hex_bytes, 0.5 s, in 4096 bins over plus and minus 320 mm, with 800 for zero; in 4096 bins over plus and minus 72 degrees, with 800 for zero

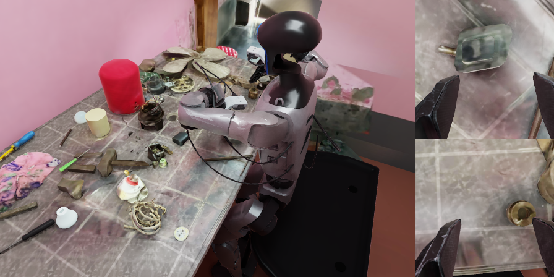R 191 637 1025, -45 87 22, 44 0 90, 60. L 72 684 772, 32 94 13, 30 3 -95, 59. Camera 769, 0 69 72, 100 0 0

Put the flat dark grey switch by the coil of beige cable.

80080080080080080041E8697D47FE7D473F8F6454
